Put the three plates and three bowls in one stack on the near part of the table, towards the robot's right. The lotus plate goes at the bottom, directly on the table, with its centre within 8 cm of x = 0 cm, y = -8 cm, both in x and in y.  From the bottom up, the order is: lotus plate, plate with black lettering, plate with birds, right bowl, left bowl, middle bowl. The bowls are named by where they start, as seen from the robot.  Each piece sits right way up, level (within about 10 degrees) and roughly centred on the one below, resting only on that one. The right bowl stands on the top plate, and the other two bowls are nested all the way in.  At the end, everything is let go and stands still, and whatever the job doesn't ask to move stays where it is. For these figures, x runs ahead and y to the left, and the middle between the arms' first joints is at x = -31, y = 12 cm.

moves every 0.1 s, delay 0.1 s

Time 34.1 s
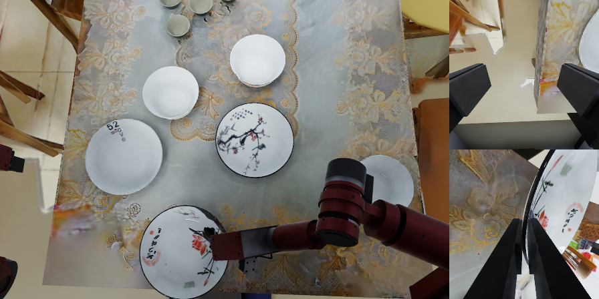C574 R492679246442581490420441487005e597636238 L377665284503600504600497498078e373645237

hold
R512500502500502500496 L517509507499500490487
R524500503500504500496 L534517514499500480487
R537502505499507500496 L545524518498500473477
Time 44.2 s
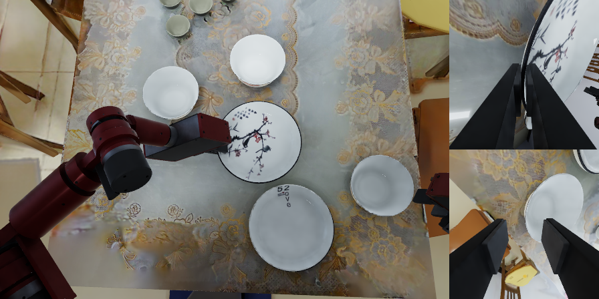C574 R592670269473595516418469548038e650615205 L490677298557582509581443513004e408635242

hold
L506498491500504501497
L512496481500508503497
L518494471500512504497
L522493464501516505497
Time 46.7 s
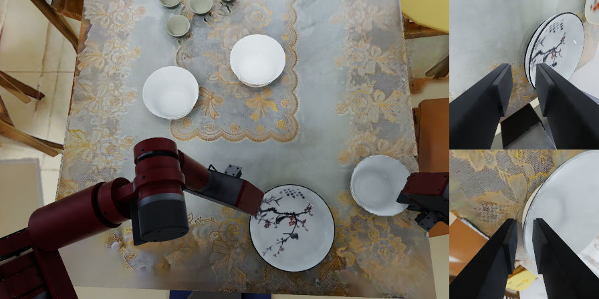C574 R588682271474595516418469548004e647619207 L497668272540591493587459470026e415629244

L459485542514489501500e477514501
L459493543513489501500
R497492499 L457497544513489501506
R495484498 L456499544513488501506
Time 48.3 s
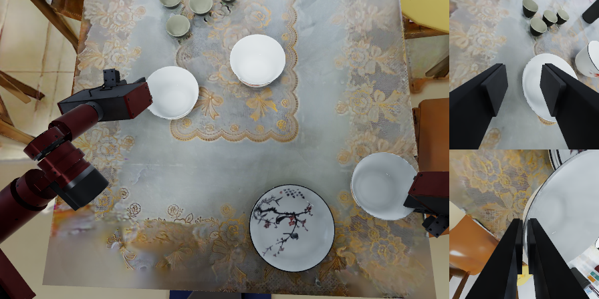C574 R582665268474595516418469549004e646618213 L441670331521572567596473499037e384645238

hold
R488500496500496500497
R477499493500491500497
R464497490500487501497
R455497487500483501497
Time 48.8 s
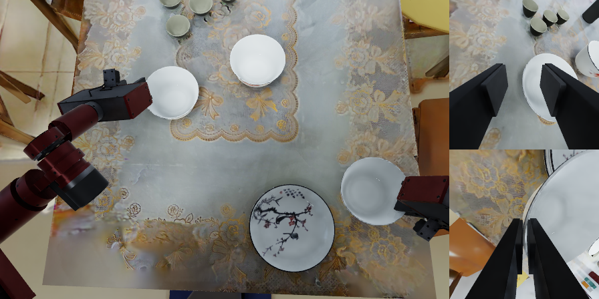C574 R573665265472595512413469538004e642620218 L441670331521572567596473499037e384645238

R449497485501481501497
R446496484501480502497e465516531
R448503484501481501497e462519526
R449511484501482502497
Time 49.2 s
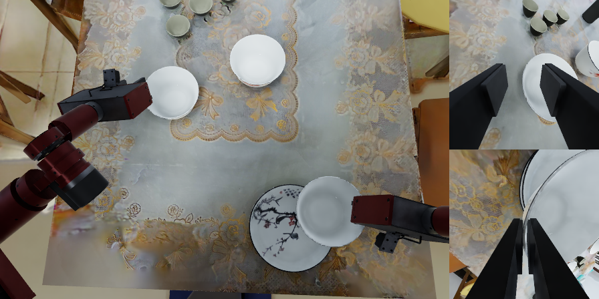C574 R551665259468595505406468512004e631624228 L441670331521572566596473499037e384645238

R469521489500488501497
R487530495500495500497
R496524497
R499515497
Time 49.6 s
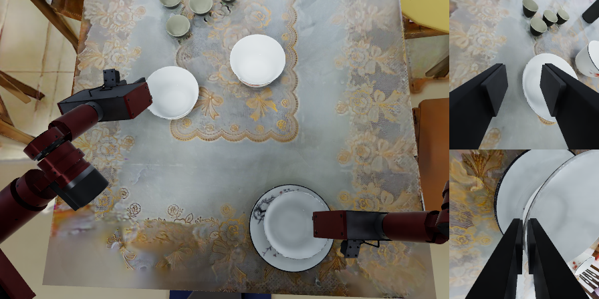C574 R543674256467594502406467500004e624629231 L441670331521572566596473499037e384645238

R500507499
R501502500
hold
hold
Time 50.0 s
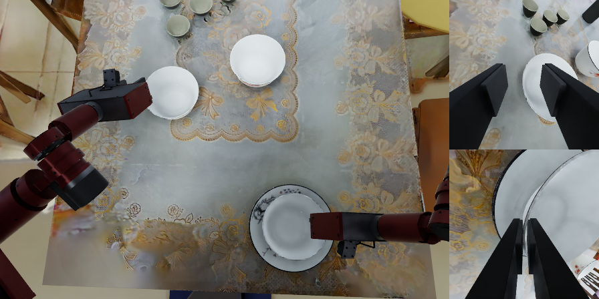C574 R542676256467594502406467500004e624630230 L441670331521572566596473499037e384645238

hold
R500500500499501500517 L503511502
R500500500499501500517 L505522504
R504489500500500500513 L506524504500500500487
R508478500 L506522505500500500487
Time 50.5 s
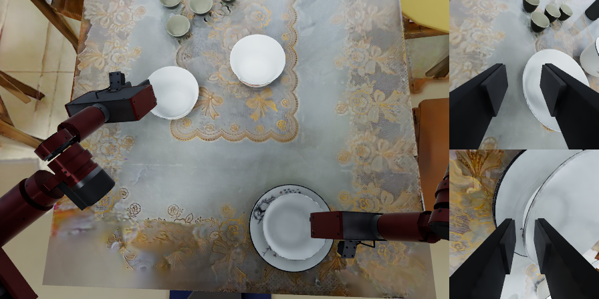C574 R543674256467594501406467501023e625629231 L443677333521571567596473498028e385646237

R514462503501500500508 L504518504500499500489
R519450505501500500507 L503513503500499500492
R529451513e508485506 L502506501499500500482
R538455518e510487501 L501501500499500500484
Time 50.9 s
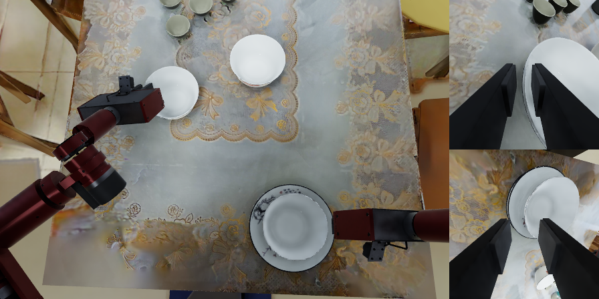C574 R553656258467595501405467500031e629623232 L445683334520572567596473499006e386647237

R544479521 L501499500500500500495
R551501524 L500499500500500500495
R544513517499502500506 L503490498500500500495
R532517512499502500506 L505480495
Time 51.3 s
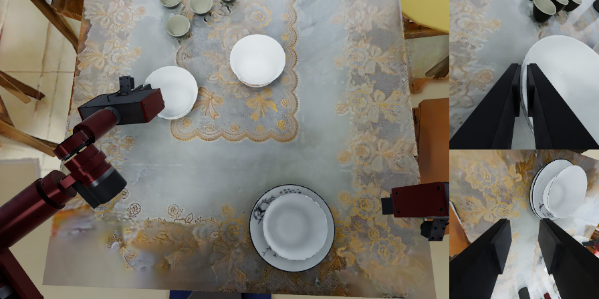C574 R572653266466594501406466500035e635621227 L445682333520572566597474499006e387646237

R516510505e501508492 L509468493
R504503500e495508499 L511460491
R498500500 L511460492
L511463493
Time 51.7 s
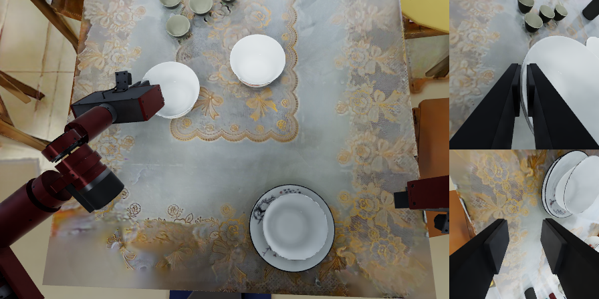C574 R576655268467594501406467501036e637623224 L448667329520572566597474500006e390644239

L507479496
L503494500e505501498
Le503502497
hold
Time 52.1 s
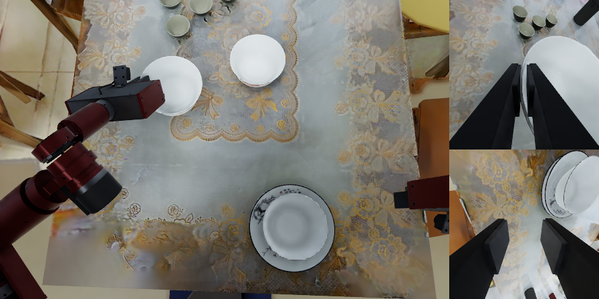C574 R576655268467594501406467501036e637623224 L450662328520572566597474499006e392643240

hold
hold
L512498492500505499496
L523497483500510500496
L532496476500514500496
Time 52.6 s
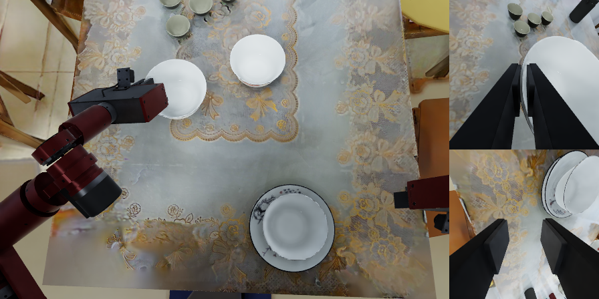C574 R576655268467594501406467501036e637623224 L454661325525572565596474492006e393643240

L540495471500517500496
L544494467500519501496e517503493
L546494466499520500496e521502491
L548494465499520499496
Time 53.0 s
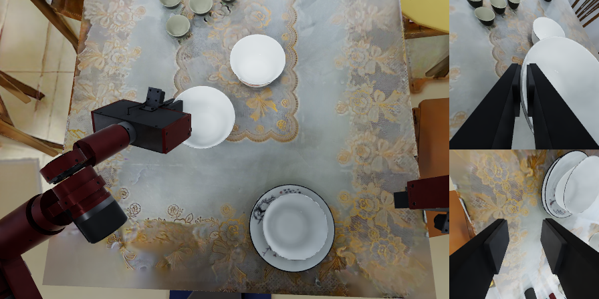C574 R576655268467594501406467501036e637623224 L473659311542573554590474465006e398643238

L547493465500520500496
L547493465500520500496
L547493466500520500496e528494494
L546493466499520501496e531493492
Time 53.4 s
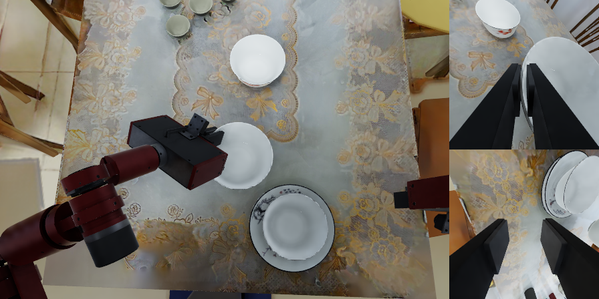C574 R576655268467594501406467501036e637623224 L493657295556573539574476438006e405641238

L548492463498520500496
L547491465500520500496
L547492466500520500496
L543503469500519500496
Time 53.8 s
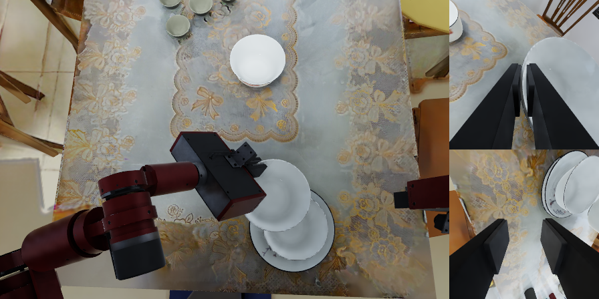C574 R576655268467594501406467501036e637623224 L514654279565574518552474418005e416636237

L538512472500517500496
L522524483499509500496
L509532494500503500496
L502527497e502509489
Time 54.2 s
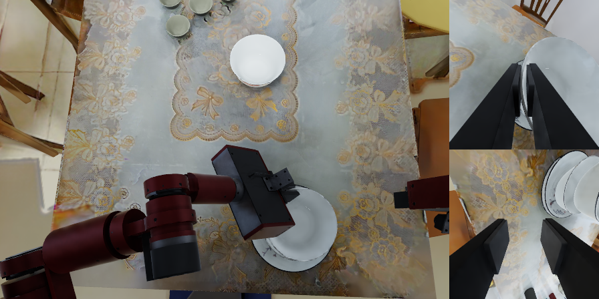C574 R576655268467594501406467501036e637623224 L525664271567574507538474411005e421633236

L499517499e503507490
L501507498
hold
hold
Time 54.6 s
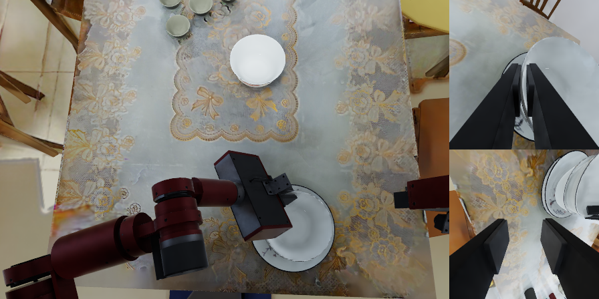C574 R576655268467594501406467501036e636623224 L525668271567574507538474411005e421635233

hold
R491502515504501499500 L500500500498500500496
R483504529508503499500 L500500499496500501496
R475504540510504499500 L500499500498500500516
R470505548512504499500 L500498501500500500516
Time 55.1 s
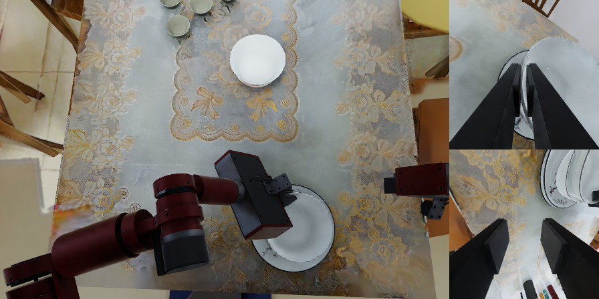C574 R570657280469594513405468502036e631623229 L525668270567574504538471412012e422634234

R467504551513504499500 L496491502500500500513
R467505551513505498500e467507522 L494482503500500500505
R467505551513505498500e465508520 L484472507500500500508
R465505550513504499500 L476464511501500500506
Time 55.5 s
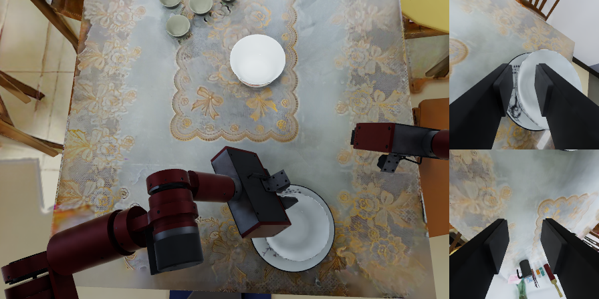C574 R556659303473590535405470503036e619624238 L521661271566575504538471412030e420634236

R466505550513504499500 L465471516
R466506550513505499500 L455478518
R467508550513505499500 L449490520502499499500
R467510550513505498500e457505510 L448499522
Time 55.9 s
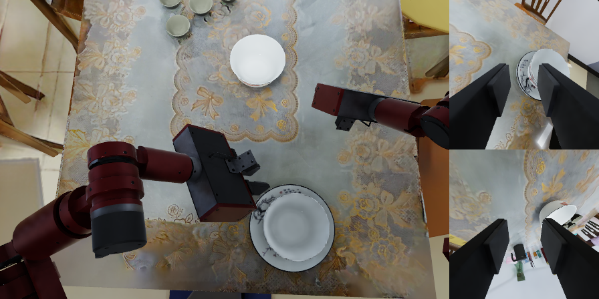C574 R543662327479581555404472504036e604625245 L503650279567574505537472411031e411635240

R468513548513505498500e455504508 L449510520501500501505
R465516544512504500500 L452516518501500501505
R475516534509503499500 L463517514
R481514525507502499500 L472517511501499500500
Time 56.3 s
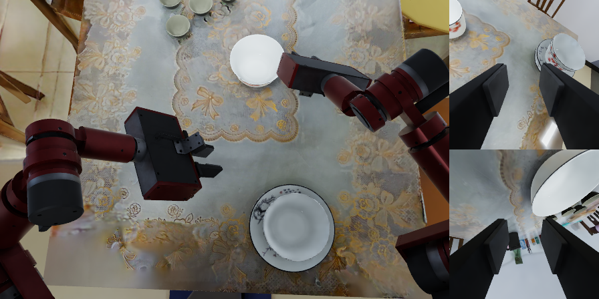C574 R531668347485569570404473506036e589625249 L484656286567574506537473411035e399640241

R490508513504502499500 L486510505
R496502501e497495503 L496504501
Re502496502
R502500501
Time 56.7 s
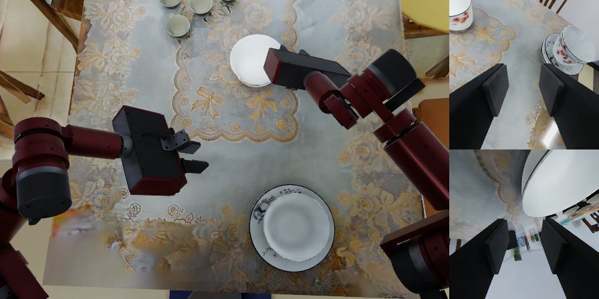C574 R528670350487567573404474507036e583623250 L480658287567574507538474411035e395642241

hold
hold
R498511502
R495522504
R493525504499500500488
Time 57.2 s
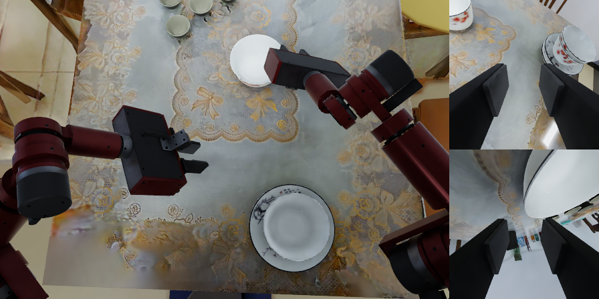C574 R528674352487567573404473507036e581623250 L480658288567574507538474411035e395642241

R494524504499499500488
R495518503500499500489e488495501
R496514503500500500492e489493502
R499506503500500499482
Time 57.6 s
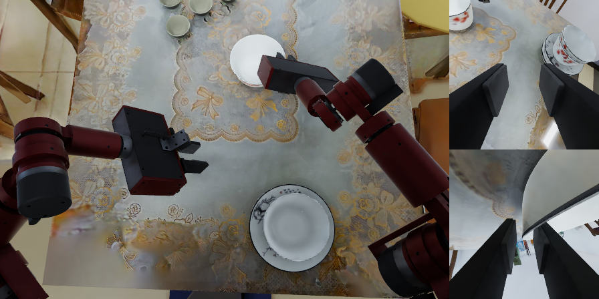C574 R526683353486567573404473506017e576623250 L480658288567574507538474411035e395642241

R499501500500500500484
R500500500500500500495
R500500500500501500495
R500500500500500500495
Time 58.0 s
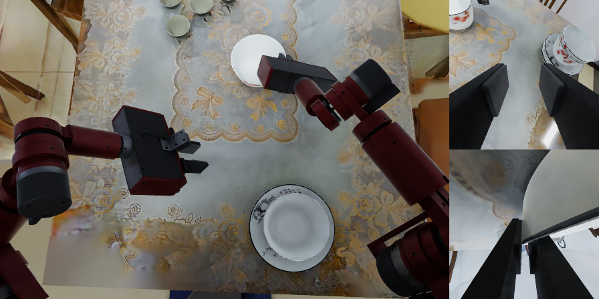C574 R525683354487567573404473507006e576622250 L480658288567574507538474411035e395642241

R500490496
R501479493
R503467490
R504458487
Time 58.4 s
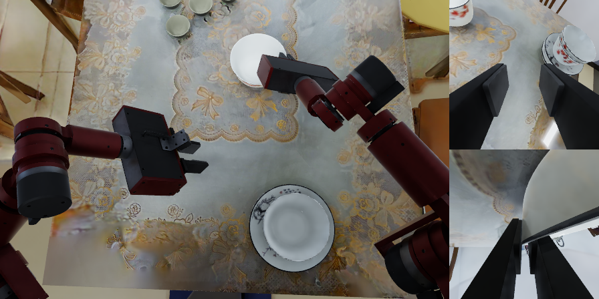C574 R525675350486568572404474506006e581621251 L480658288567574507538474411035e395642241

R504459489
R504462490
R502479495
R501494500
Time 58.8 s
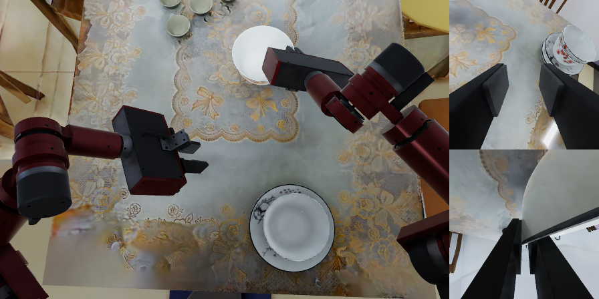C574 R526660346486567573404474506006e588619252 L480658288567574507538474411035e395642241

hold
hold
hold
R502498487500497501495
R504497474500493501495
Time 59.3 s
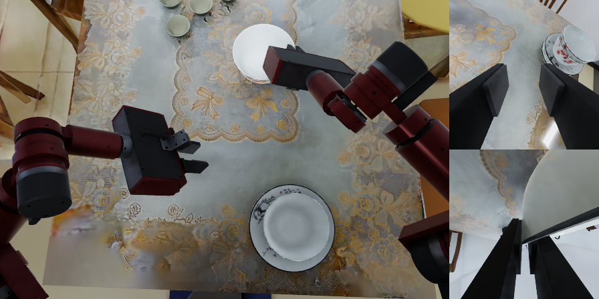C574 R526659343484567573404473504006e592620251 L480658288567574507538474411035e395642241

R508497463500490500495
R510495454501487500495
R511495449501486500495
R512495446500486500495e537521471
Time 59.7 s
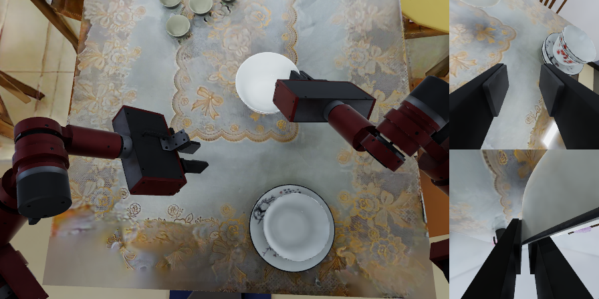C574 R529657324470566569405473485006e606626243 L480658288567574507538474411035e395642241

R512494445500485500495e534520468
R511495444500485501495
R512495445500485500495
R512495445500485500495
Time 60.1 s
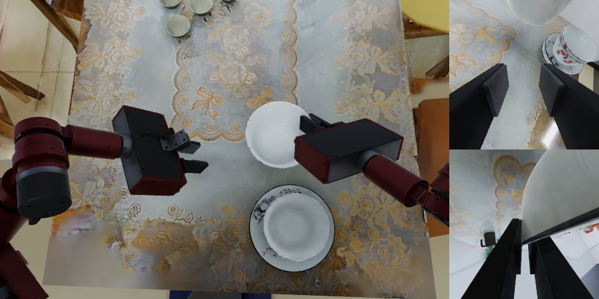C574 R532654299454566559412473462006e622631231 L480658288567574507538474411035e395642241

R512495445501485500495
R512495445500485500495
R511506450500487500495
R511517456500489500495
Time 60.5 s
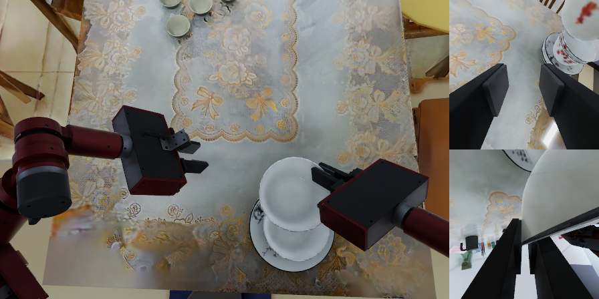C574 R536652275441564548423473442006e635630217 L480658288567574507538474411035e395642241

R508529473499493499495
R505536490
R501527495
R500518497e505493499
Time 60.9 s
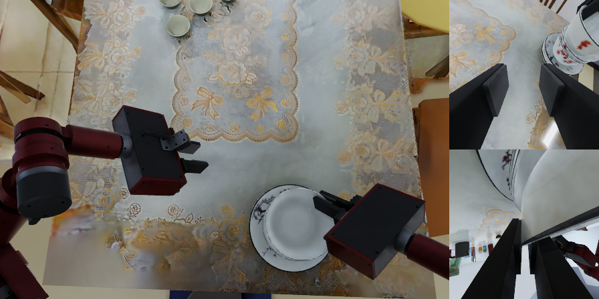C574 R538664268438565544427473438006e640630207 L480658288567574507538474411035e395642241

R500508499e505491502
R503502500
hold
hold
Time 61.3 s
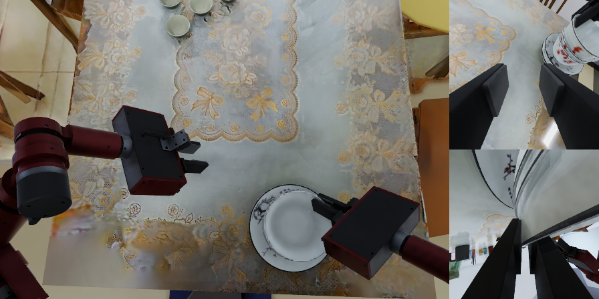C574 R538666268438565544427473438006e641629207 L480658288567574507538474411035e395642241

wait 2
R499500500498500502495
R499500499495500503495
R500501500497500501515
R500500501500500500515e502494504
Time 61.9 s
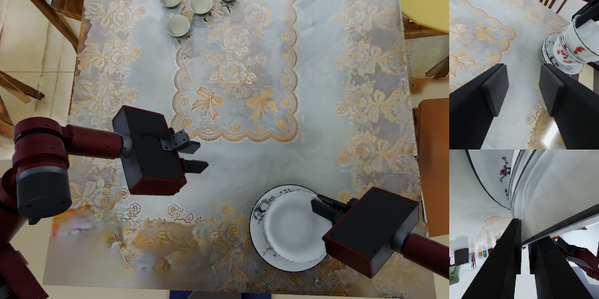C574 R538666267436565541428468439012e641628207 L480658288567574507538474411035e395642241

R500500500500500500508e502494504
hold
hold
hold
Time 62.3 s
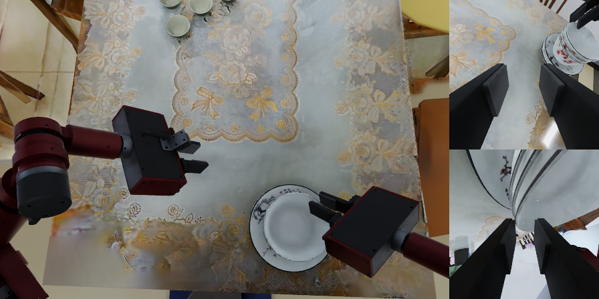C574 R537666267436565541428468439020e642626209 L480658288567574507538474411035e395642241

R504488501500500500508
R508476501500500500508
R493473519502500499522
R477474536504500498521
R471479535504499499517
